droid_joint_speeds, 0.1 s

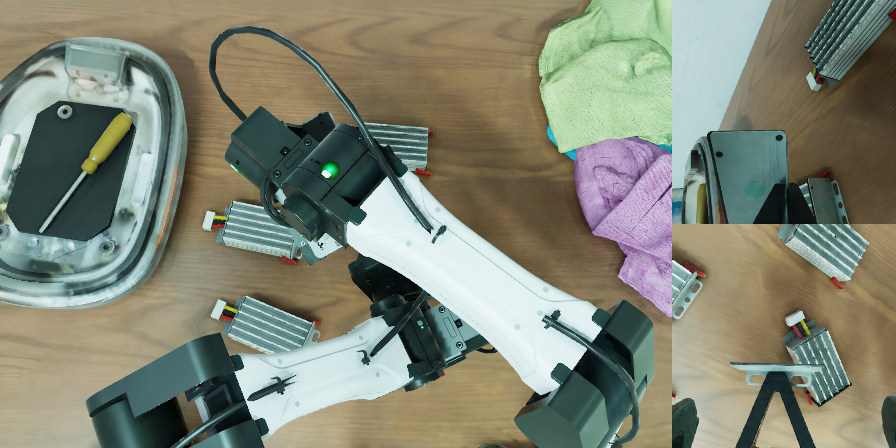R joints 51 110 108 -83 24 21, 298 -4 204, 36 -19 -91, 39 -85 34, 89. L joints -67 106 65 -30 -64 0, 290 -27 132, 89 22 -40, -27 -46 -85, 2. Camera 30 27 906, 33 -1 -94, 0 -100 1

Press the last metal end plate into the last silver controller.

[0.06, 0.04, 0.00, -0.02, 0.00, 0.09, 0.01, 0.00, 0.01, 0.01, 0.00, 0.00, 0.00, 1.00]
